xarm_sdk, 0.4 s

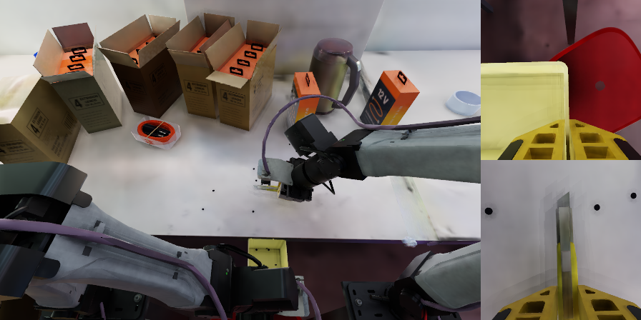R 246 -92 41, 24 37 -90, 97 -13 21, 13. L 7 -45 -27, 5 -40 -91, -100 2 -6, 2. Camera -63 1 546, 62 3 -78, 2 -100 -2
right.set_servo_cartesian([245.8, -91.5, 40.9, 167.1, -22.8, 87.6])
right.set_gripper_position(121)
left.set_servo_cartesian([7.0, -45.1, -27.0, -176.2, -23.7, -92.4])
left.set_gripper_position(16)

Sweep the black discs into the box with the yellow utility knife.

right.set_servo_cartesian([311.6, -72.2, 43.2, 166.7, -23.9, 86.2])
right.set_gripper_position(0)
left.set_servo_cartesian([-6.5, -12.3, -21.1, -178.3, -24.8, -91.5])
left.set_gripper_position(0)
